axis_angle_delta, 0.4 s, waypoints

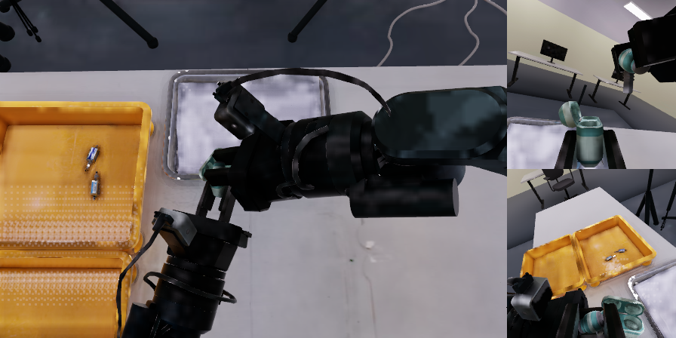R 352 33 340, 14 84 -52, 92 -30 -24, 23. L 352 38 254, 94 -29 16, -33 -88 34, 22. Camera 131 -6 860, 39 -1 -92, -1 -100 0

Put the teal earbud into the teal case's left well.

right position: 2.3 0.7 0.4; rotation: -0.15 0.13 -0.98 16.1; gripper: 1.6
left gripper: 0.0
